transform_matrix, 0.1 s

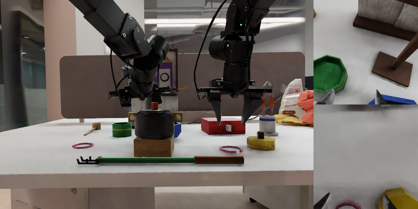R 464 -185 59, 27 2 -96, -4 -100 -3, 54. L 559 58 90, 79 19 -59, 28 -96 8, 43. Camera -32 -14 118, 100 3 -3, 3 -100 -2
right matrix: 0.961 -0.044 0.274 0.464 -0.051 -0.999 0.017 -0.185 0.272 -0.030 -0.962 0.059; gripper: 0.054
left matrix: 0.547 0.285 0.787 0.559 0.227 -0.956 0.188 0.058 0.806 0.076 -0.587 0.090; gripper: 0.043

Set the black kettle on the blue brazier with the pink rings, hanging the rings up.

right matrix: 0.993 -0.084 0.084 0.434 -0.086 -0.996 0.015 -0.176 0.083 -0.022 -0.996 0.055; gripper: 0.060
left matrix: 0.555 0.452 0.698 0.534 0.364 -0.887 0.285 0.081 0.748 0.095 -0.657 0.082; gripper: 0.051
